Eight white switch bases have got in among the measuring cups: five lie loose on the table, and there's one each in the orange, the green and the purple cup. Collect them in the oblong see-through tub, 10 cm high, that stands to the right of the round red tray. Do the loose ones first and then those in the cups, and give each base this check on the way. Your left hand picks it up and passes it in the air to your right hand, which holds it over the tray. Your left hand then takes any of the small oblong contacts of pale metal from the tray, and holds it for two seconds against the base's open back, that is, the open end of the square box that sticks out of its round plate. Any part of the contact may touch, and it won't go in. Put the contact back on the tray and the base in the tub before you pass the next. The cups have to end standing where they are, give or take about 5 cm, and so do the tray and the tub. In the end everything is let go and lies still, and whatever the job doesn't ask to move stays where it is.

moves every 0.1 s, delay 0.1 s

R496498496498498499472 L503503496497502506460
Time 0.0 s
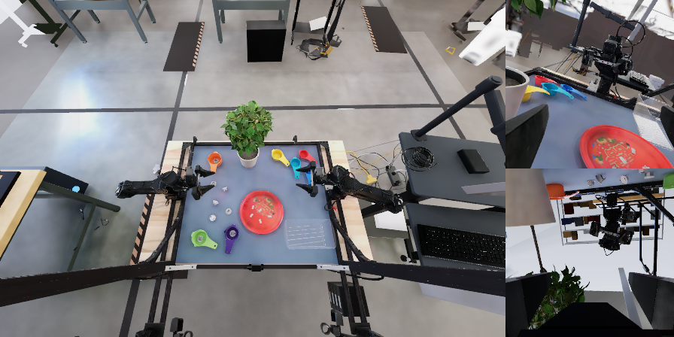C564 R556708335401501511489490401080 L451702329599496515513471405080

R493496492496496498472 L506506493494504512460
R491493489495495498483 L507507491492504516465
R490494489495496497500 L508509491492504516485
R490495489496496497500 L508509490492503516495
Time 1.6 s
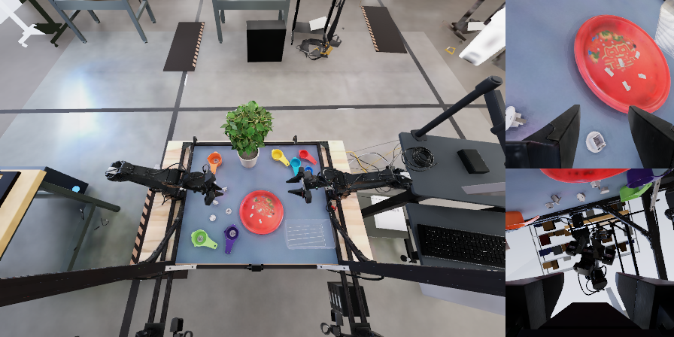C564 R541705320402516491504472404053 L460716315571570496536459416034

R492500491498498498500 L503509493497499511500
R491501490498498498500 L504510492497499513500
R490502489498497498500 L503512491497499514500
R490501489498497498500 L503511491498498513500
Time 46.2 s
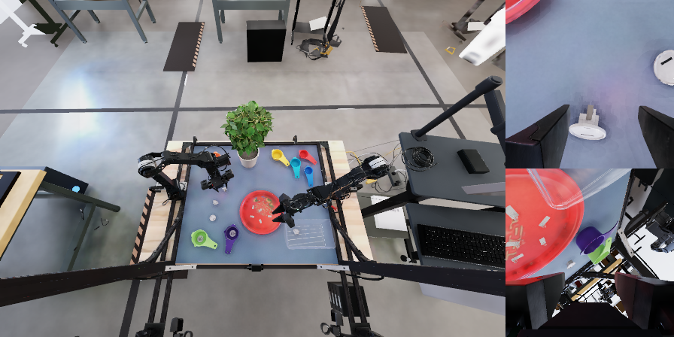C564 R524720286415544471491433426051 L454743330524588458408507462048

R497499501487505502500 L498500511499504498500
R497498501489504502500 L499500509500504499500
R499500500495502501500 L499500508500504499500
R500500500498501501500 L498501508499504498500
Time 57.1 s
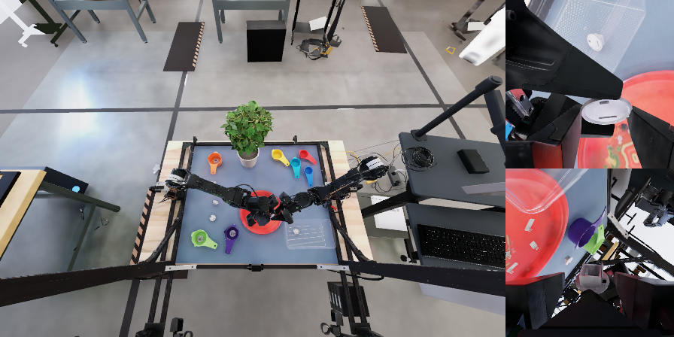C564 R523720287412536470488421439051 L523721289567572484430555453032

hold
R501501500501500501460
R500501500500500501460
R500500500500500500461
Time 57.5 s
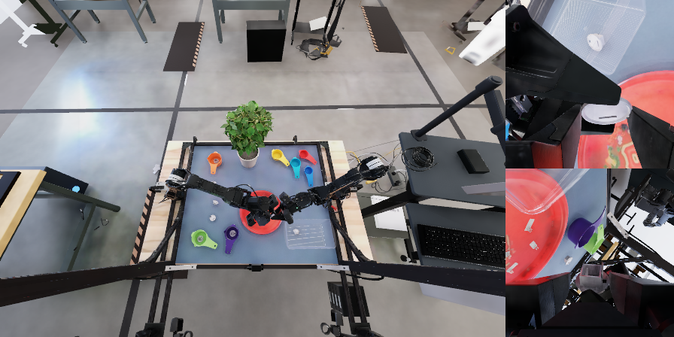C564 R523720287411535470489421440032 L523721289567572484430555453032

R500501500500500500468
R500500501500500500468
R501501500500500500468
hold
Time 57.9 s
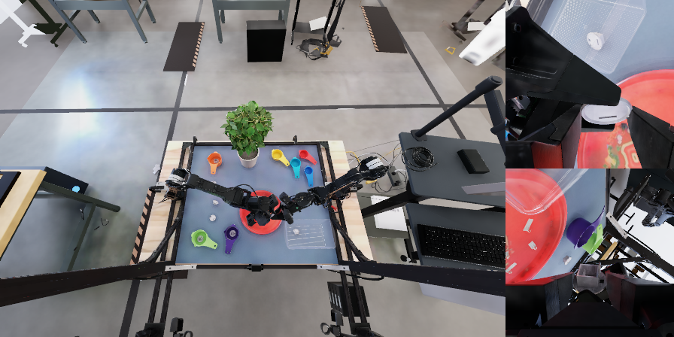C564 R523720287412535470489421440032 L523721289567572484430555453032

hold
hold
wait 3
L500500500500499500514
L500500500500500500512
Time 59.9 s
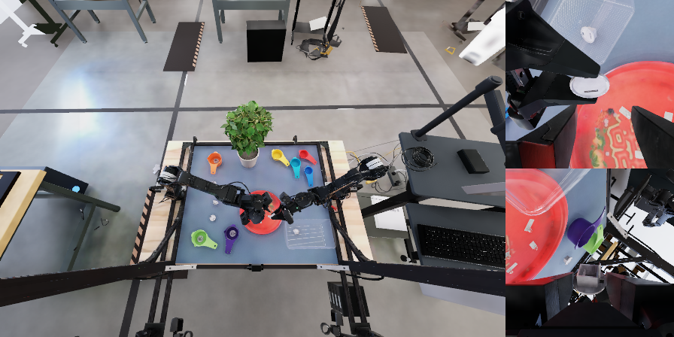C564 R523720287412536470489421440032 L514719290565575485430550448030

R500501500505500486490 L490511502496495505500
R501501500507500482490 L490512502496494506500
R501502501507500482490 L490512502496494506500
R501501501507500483490 L491511502495493506500
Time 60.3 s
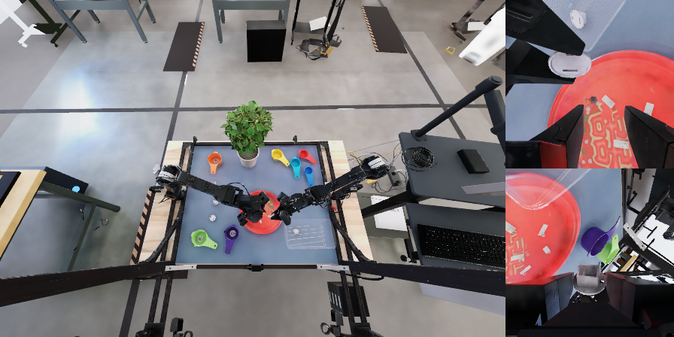C564 R523720287421556474473431433032 L510723291560579486432541440028

R501501500506500483490 L491512501495493506500
R501502500506500482490 L491511501495492506500
R502502501507500482490 L491512502496492507500
R501501500490517484490 L491513502496492507500
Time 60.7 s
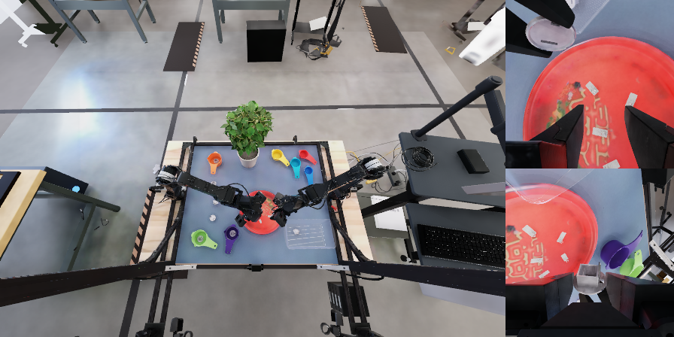C564 R523721287438576480458446427032 L507727291555583487435532430028

R500500500473535486490 L491512502495492507500
R500501500464545487490 L490513502495492507500
R500501500465544487490 L490513502496492507500
R500501501467542487490 L491512501497492507500
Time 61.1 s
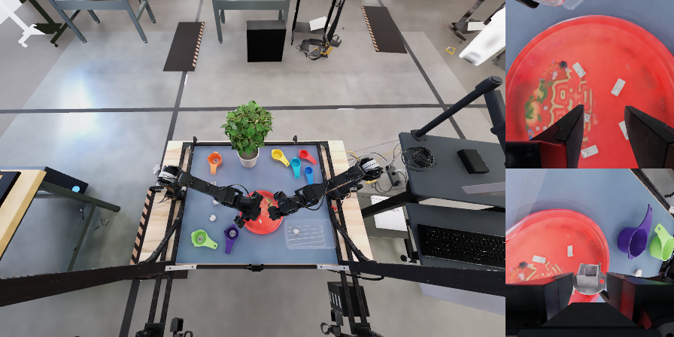C564 R523721288442579482422439486032 L503732292548587488441522422028

R500500500469539488490 L492511501497492506500
R500500500479527492490 L494508501497494504500
R500500500481525493490 L495508501498495504500
R501500500480526493490 L495508502498495504500
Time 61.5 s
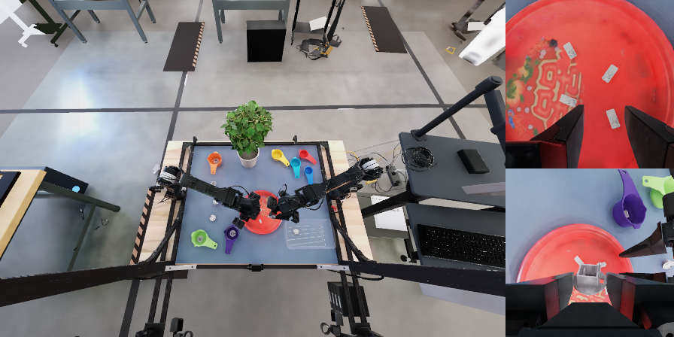C564 R523721288444580482421453539032 L500735292544589489447516416028

R500500500478528492490 L494508501498495504500
R500500500486517495490 L496505500498496503500
R500500500491512496490 L496505501499496503500
R500500500491512496490 L496506501499496503500
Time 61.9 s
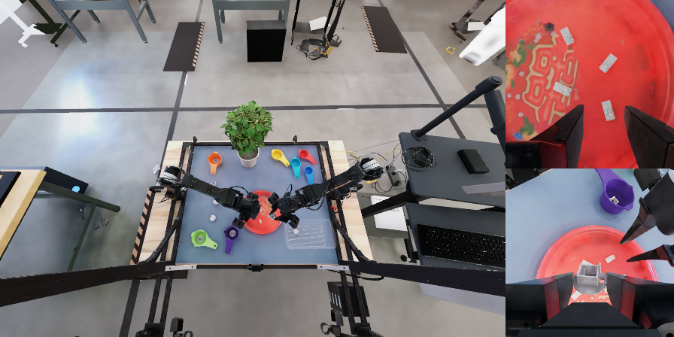C564 R523721288444581481434470569032 L498737293540591490452512413028

R500500500490513496490 L496506500498496503500
R500500500491512497490 L496505501498495503500
R500500500492510497490 L497505501499496503500
R500501500492510497490 L497505501499496503500
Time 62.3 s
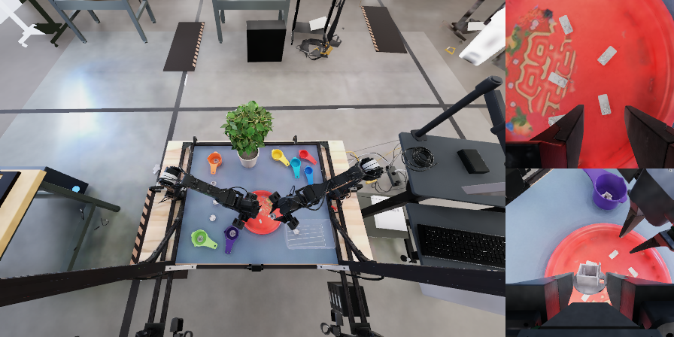C564 R523721288445581480447484583032 L497739293537592490457508410028

R500500500492510497490 L497505501499496503500
R500500500493509497490 L497504500499497502500
R500499500496505499490 L497504500499496503500
L497504501499495504500
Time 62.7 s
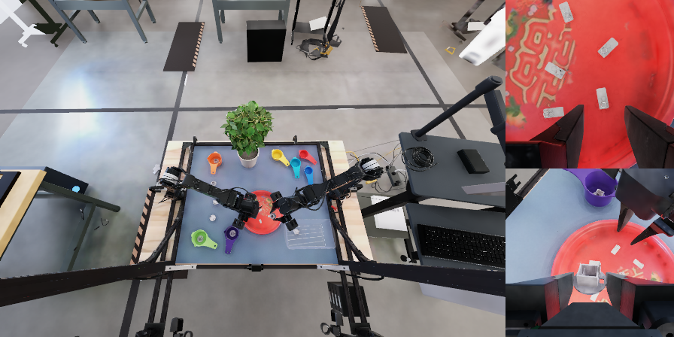C564 R523721289445581480457493590032 L496741293534594491461506408028

L497505501498494504500
L497505501498494504500
L497505501498494504500
L497504501499494504500
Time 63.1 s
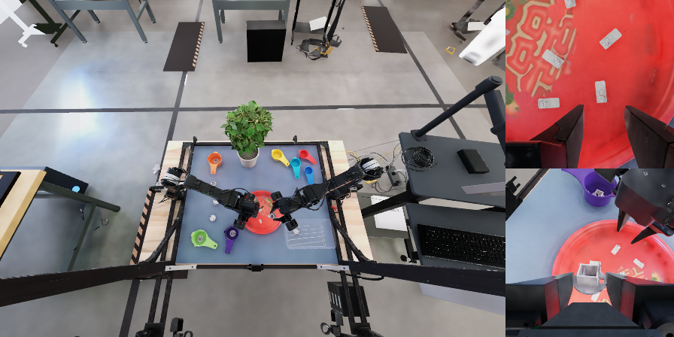C564 R523721289445581480457493590032 L494742293530595492469502405028

L498503500499496503500
hold
hold
hold
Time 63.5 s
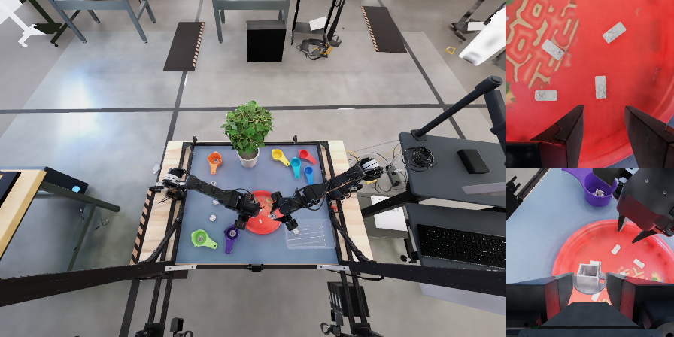C564 R523721289445581480457493590032 L494743293528596492472500404028

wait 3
L503507499500499500492
L507513498500498500492
L508515498500497500495
L506512498500497499500
L503511500
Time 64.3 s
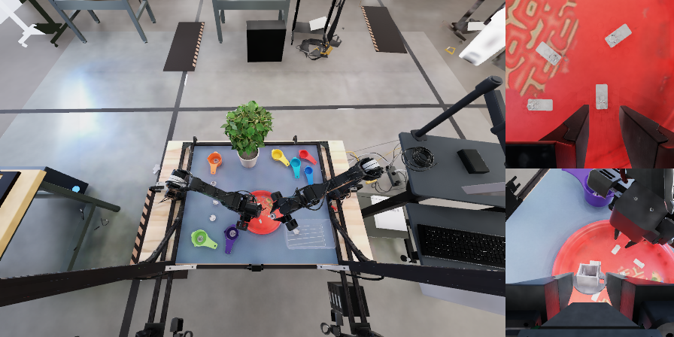C564 R523721289445581480457493590032 L496748292528596493475500403021

L501510500500498500500
L500507500
L500506500
L500504501
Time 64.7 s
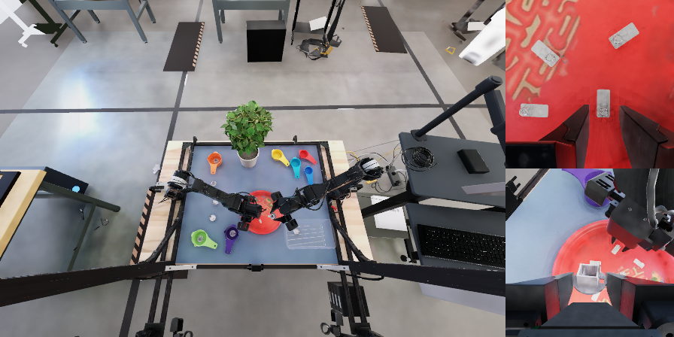C564 R523721289445581480457493590032 L497751292528596494477500403021

L500504501
L500502500500500500479
L500501500500500500479
L500501500500500500490
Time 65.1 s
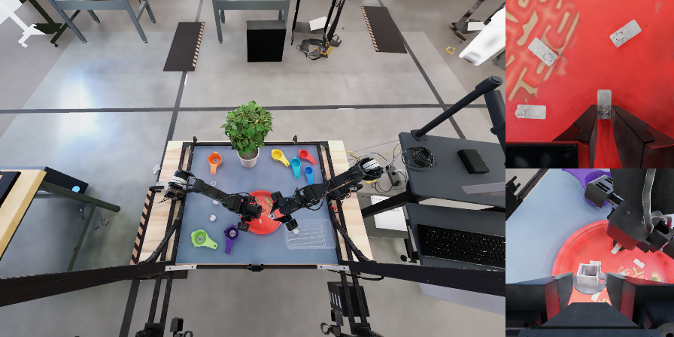C564 R523721289445581480457493590032 L496752292528596494477500403008

L499501500500500500494
L500500500500500500494
L500501500500500500494
L501489499501499499494
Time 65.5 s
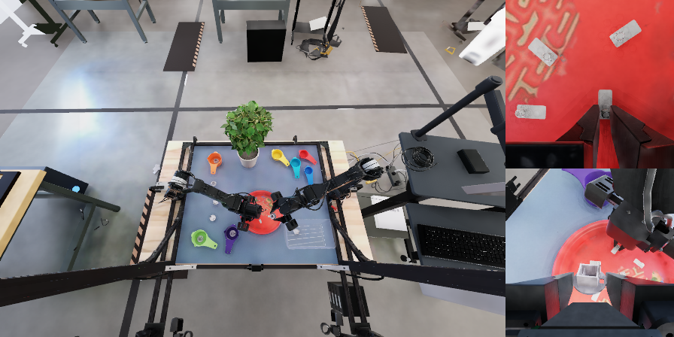C564 R523721289445581480457493590032 L496752292529596494477500403008

L502479499502497498494
L508468494504492493494
L514463490505488488494
L518461486505486486494
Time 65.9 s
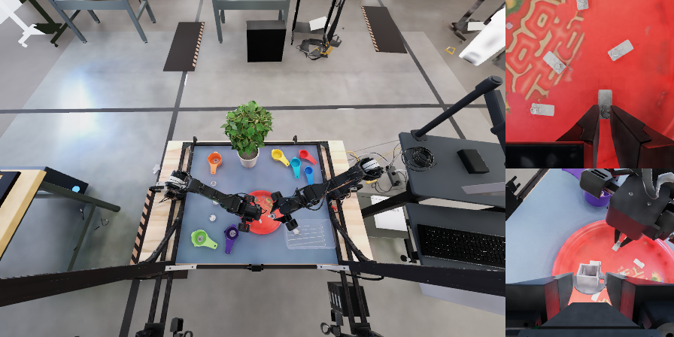C564 R523721289445581480457493590032 L499741290537593502486507401008

L519462487505486486494
L518464488505487485494
L517467488505487485494
L514472490504487485494
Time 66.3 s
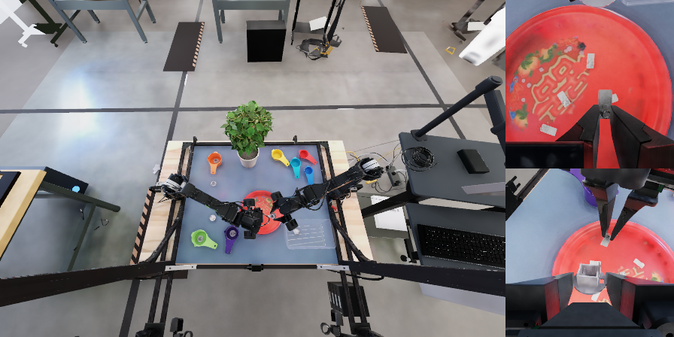C564 R523721289445581480457493590032 L507728285553583517506516402008

L512475491503487484494
L509482494503488484494
L508484495503489484494
L506488497503489484494
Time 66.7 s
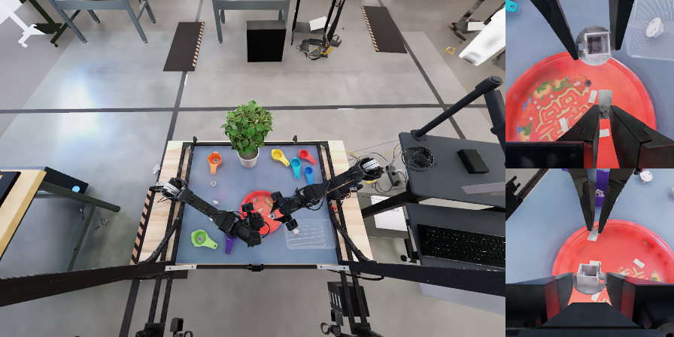C564 R523721289445581480457493590032 L512720282566568531526518405008

L505489497503489483494
L503494498501493490494
L501498500500498497494
hold
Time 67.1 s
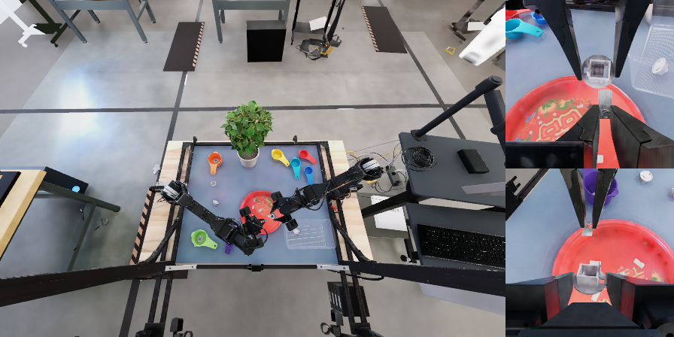C564 R523721289445581480457493590032 L513718281572557539537516409008

hold
hold
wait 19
L507497502
L514493506
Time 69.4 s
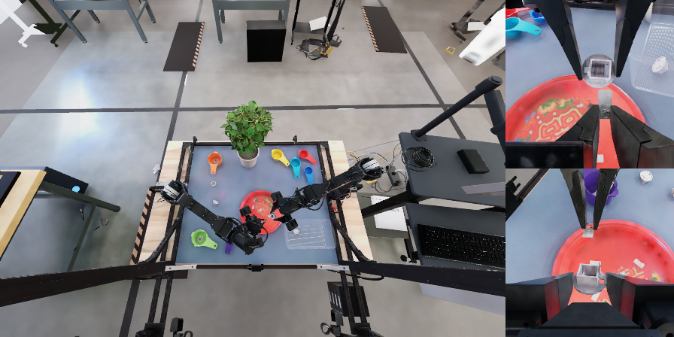C564 R523721289445581480457493590032 L514717281572557539537516408008

L512494505
L510497504
L511499504
L509498503
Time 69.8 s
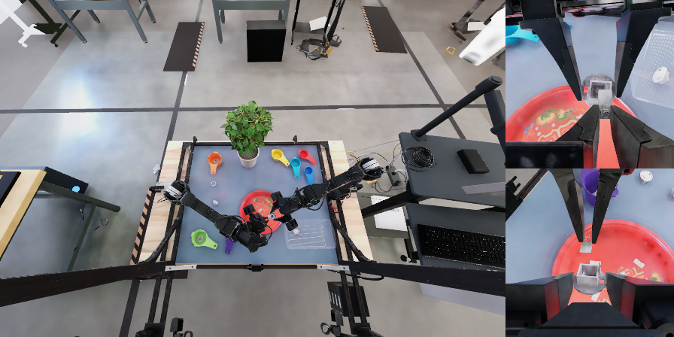C564 R523721289445581480457493590032 L519715283572557539537515408008

L506502503
L506505502
L504504502
L503504502
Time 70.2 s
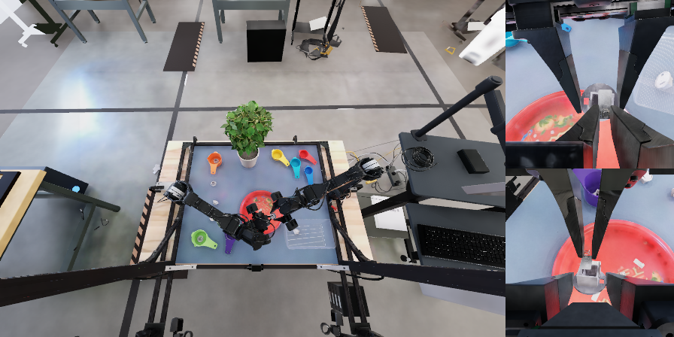C564 R523721289445581480457493590032 L521717285572557539537516409008

L503504501
L502503500
L502503501
L503503502
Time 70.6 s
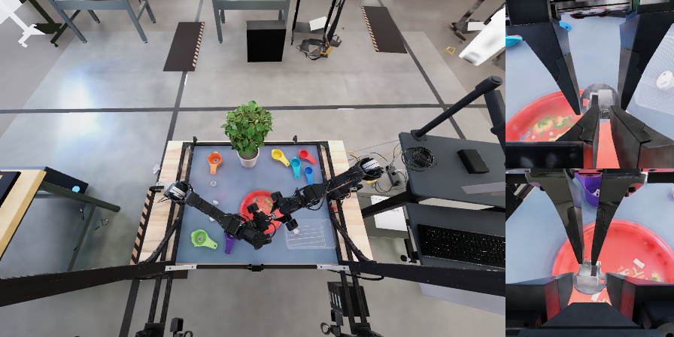C564 R523721289445581480457493590032 L522718285572557539537516408008

L503505502
L503505501
L501504501
L501502500
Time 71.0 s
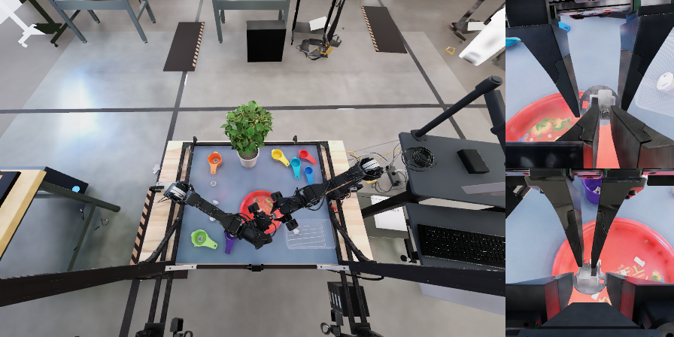C564 R524722289446582480457493590032 L523718285573557539537515408008

L500502501
hold
L500502501
L501502500
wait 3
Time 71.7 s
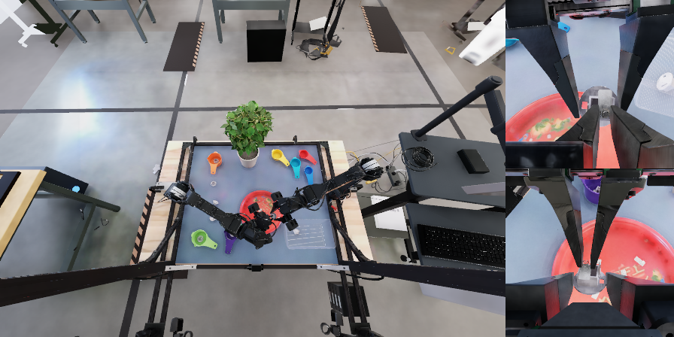C564 R524722289446582480457493590032 L523718285573557539537515408008

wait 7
L500502501
L500502501
L500502501
L500502501
L500502501
hold
hold
L500502501
hold
L500502501
L497497499
L493493498
L490496497500501502494
R501503500 L488500498499502503494
R507504498502498498490 L489506500499503505494
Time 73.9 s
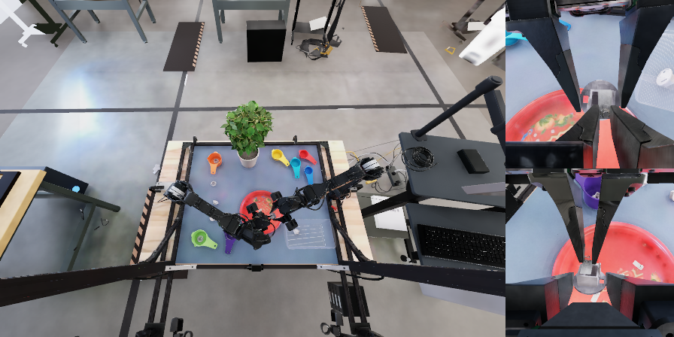C564 R523721288444581480457493590032 L519718285571559538535517408008

R512505496505496497490 L491509502499504506494
R515504495506495497490 L491512502499505507494
R515503495506494497490 L491511502499505507494
R514502495505494497490 L491511502499505507494
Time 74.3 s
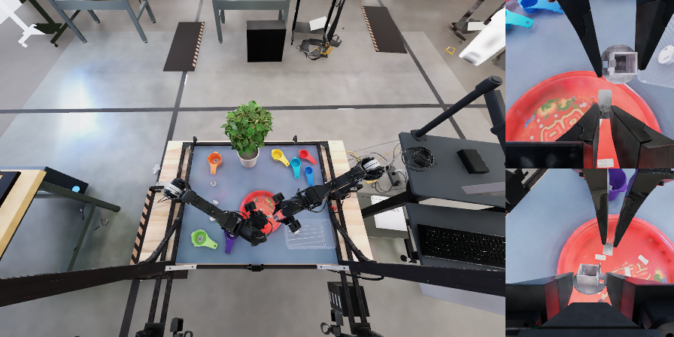C564 R528722286449584481450489586032 L516722286567566533529517406008

R514503495506493496490 L491511502499506507494
R514503495507493496490 L492512503499506508494
R515503495508492496490 L492512502498506508494
R512503496506494497490 L494508501499505506494
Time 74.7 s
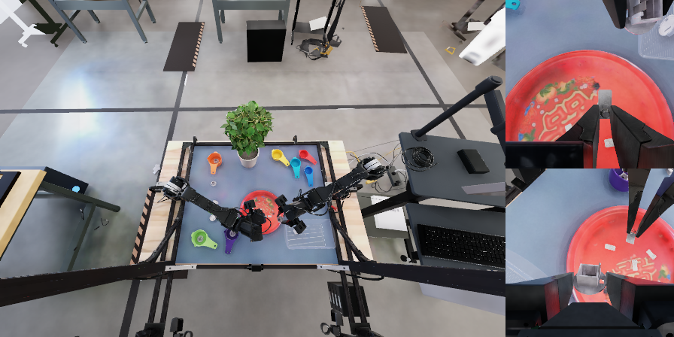C564 R534722284455588484441484579032 L512727287562574526520518404008

R511502496506493497490 L494508501499506506494
R512502496507492496490 L493510503498507507494
R514502495508491495490 L491512503498508508494
R515503495507490495490 L491511502498508509494
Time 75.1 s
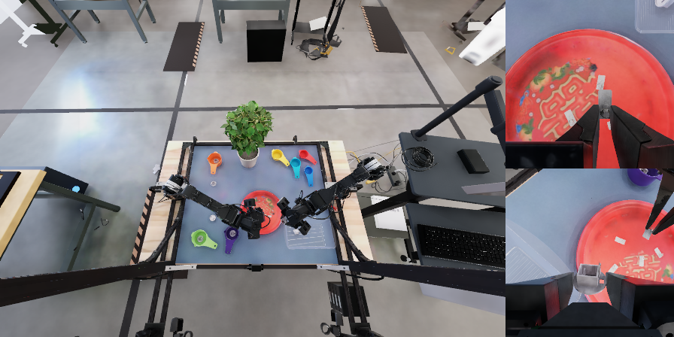C564 R538722283461591488432480571032 L509731288556581519509517402008

R514503495507489495490 L492511502498508508494
R514503495507489494490 L492511502498508508494
R515503495508489494490 L492511503497507508494
R515503495507489494490 L492511502497508508494
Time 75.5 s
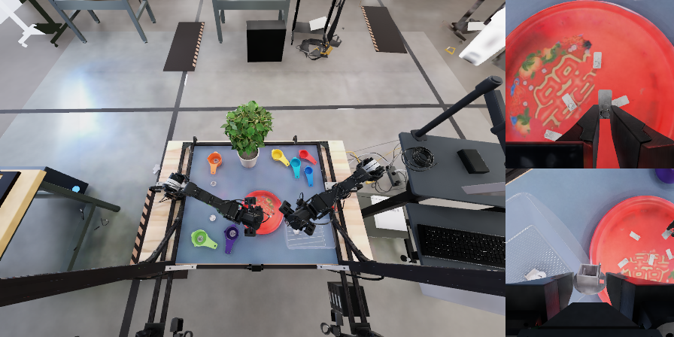C564 R544723280469595491421480558032 L505735289548587511497514401008

R514504495507489494490 L492511503497508507494
R514504495506489494490 L492512502498508506494
R514506495506488494490 L492512502498507507494
R514506495506489494490 L492511502498507507494
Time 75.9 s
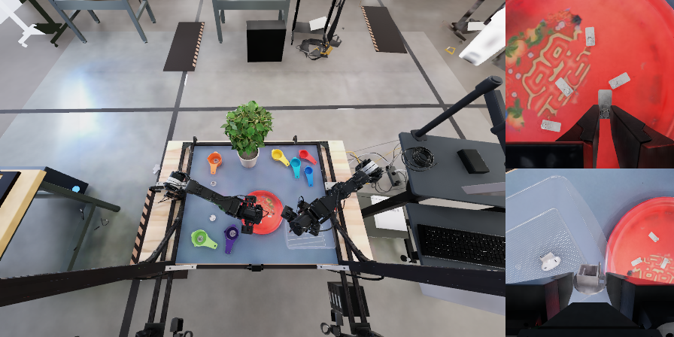C564 R549724278478597495412482543032 L502740291539592503486509401008

R513508496506489494490 L493511502497507506494
R512509496505489494490 L492512502497507505494
R509509497504491495490 L494510501498505504494
R508510497504491495490 L495509501499504503494
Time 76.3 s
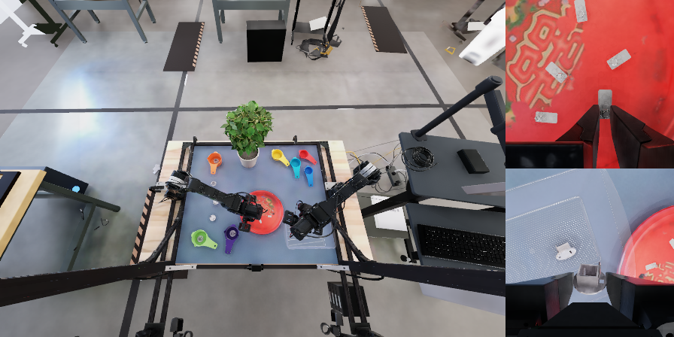C564 R553727277485599499405486528032 L499745292532595496477504403008

R508512498504491494490 L495510501499504502494
R508513498504490494490 L495512501498504503494
R507510498503492495490 L496509500498504502494
R506511498502492496490 L497507500
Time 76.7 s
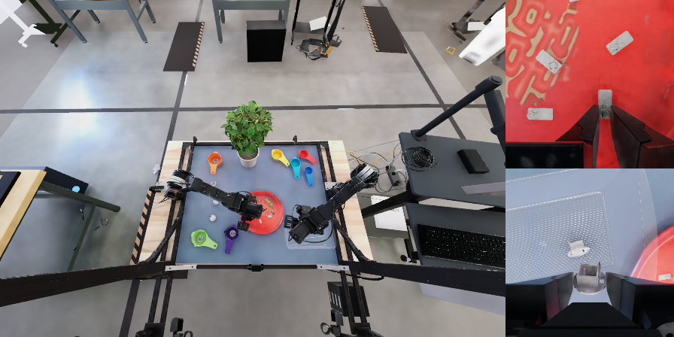C564 R556731276493600502401492515032 L497749293528596492472500404008

R505512499502492496490 L499507500
R505515499503493495490 L500505500
R505516499502494496490 L500504500
R504516499501495497490
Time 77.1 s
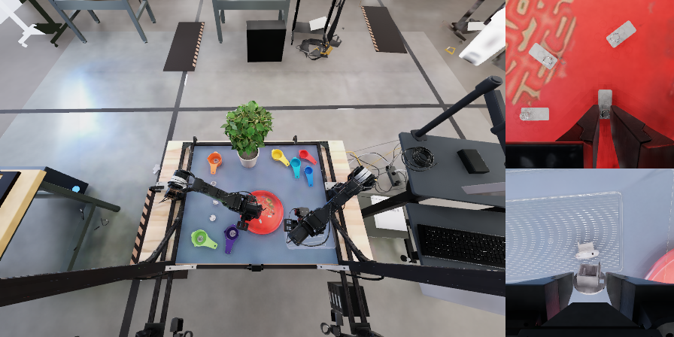C564 R558736275498600505400497506032 L496751293528596492472500404008

R505516500502495496490 L500502499
R505515500502494496490 L500502499
R503511500501496497490 L500502500
R501512500 L500500500500500500514
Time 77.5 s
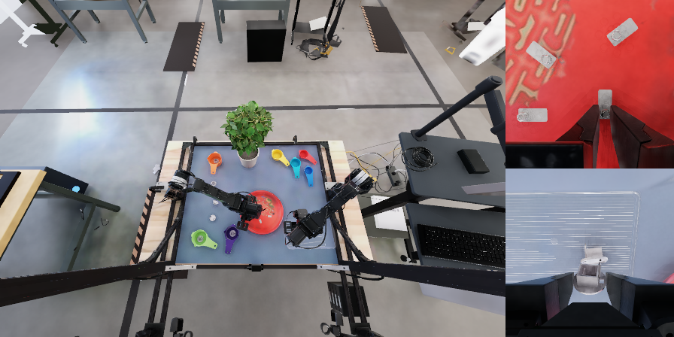C564 R559742275502600506400502499032 L496752293528596492472500404008

R501514500 L500500500500500500513
R501515500 L500500499500500500510
R501510501501500500514 L500494500
R501504501501500500512 L499488500
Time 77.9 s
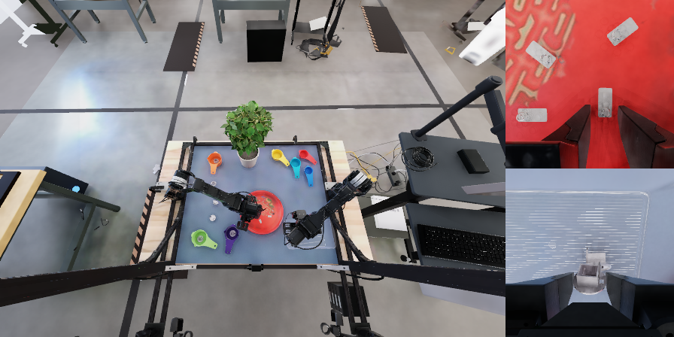C564 R559746275502600506400502498032 L496751293528596492472500404019

R500501501500500500511 L499484500500499500500
L500483500
R501495501 L496487503498498502530
R501489500 L492490505497496503530
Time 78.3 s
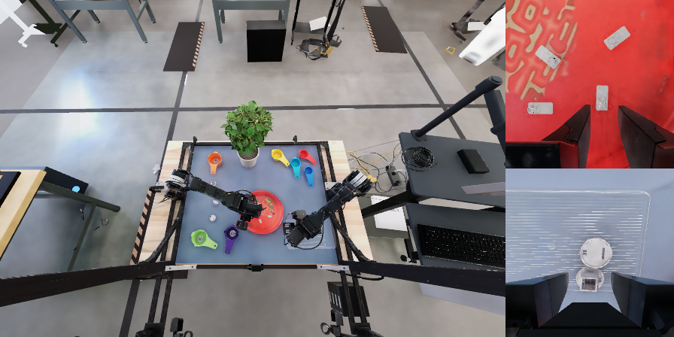C564 R559746275501600506400501499043 L496745293527596492473500404030

R499485500500499501500 L489494506496495503519
R498486501499498502500 L487496506496494503500
R497486501499497502500 L487498506495494504500
R495487502499496504500 L487498507495493504500
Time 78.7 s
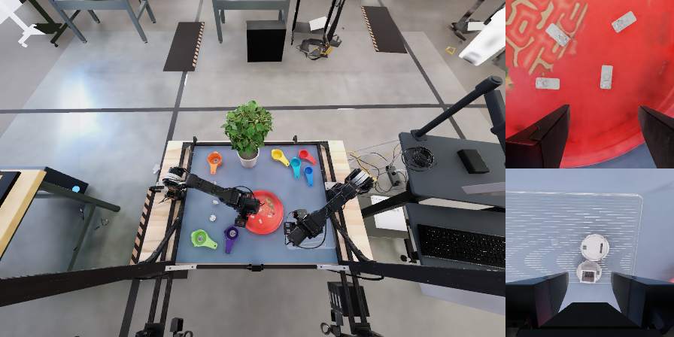C564 R558740274499600505400499496043 L491744295523597489481493402048

R493487503498495506500 L486499507495493505500
R492488503498494507500 L486499507495493505500
R492488503498493506500 L487499507495493505500
R496493502499496504500 L492499504497496503500
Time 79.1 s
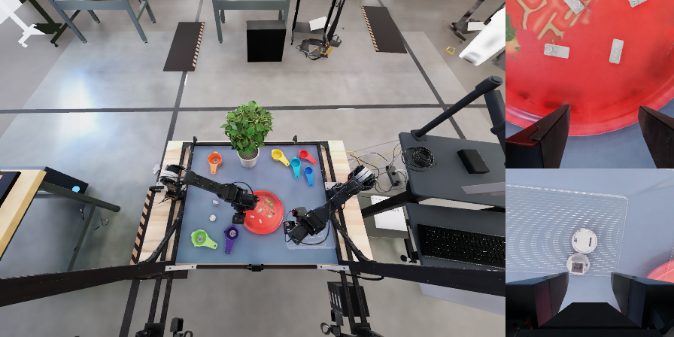C564 R556735275491600502401492488043 L486743298518597484492486401048

R495493503499496504500 L492499503497495504500
R493492503499494507500 L489499505496493505500
R491489504499492509500 L486500506495492506500
R493492503499493507500 L489500506496493505500
